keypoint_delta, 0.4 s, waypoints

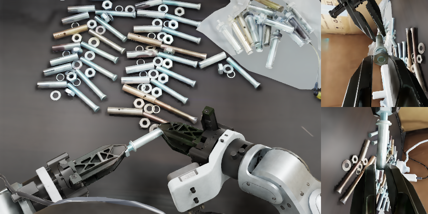R 10 669 183, -76 48 44, -23 -83 51, 10. L -55 663 152, 84 15 51, -12 99 -10, 15. Camera 759, 0 95 31, 100 0 0

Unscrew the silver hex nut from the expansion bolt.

R500499500497492506502509495 L500501499513473486489523511
